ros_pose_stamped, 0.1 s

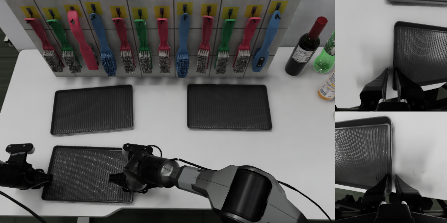R 182 128 15, 2 20 -98, -3 -98 -21, 17. L 190 398 16, 13 -20 -97, -1 -98 20, 18. Camera -6 -2 853, 46 4 -89, 3 -100 -3
right_pose: {position: {x: 0.1820, y: 0.1278, z: 0.0149}, orientation: {x: -0.994, y: 0.018, z: -0.006, w: 0.103}}
right_gripper: {position: 0.0168}
left_pose: {position: {x: 0.1897, y: 0.3977, z: 0.0163}, orientation: {x: 0.993, y: 0.003, z: 0.065, w: 0.103}}
left_gripper: {position: 0.0178}

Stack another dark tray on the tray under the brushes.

right_pose: {position: {x: 0.1833, y: 0.1291, z: 0.0155}, orientation: {x: -0.994, y: 0.018, z: -0.006, w: 0.104}}
right_gripper: {position: 0.0176}
left_pose: {position: {x: 0.1895, y: 0.3968, z: 0.0164}, orientation: {x: 0.992, y: -0.001, z: 0.063, w: 0.106}}
left_gripper: {position: 0.0181}
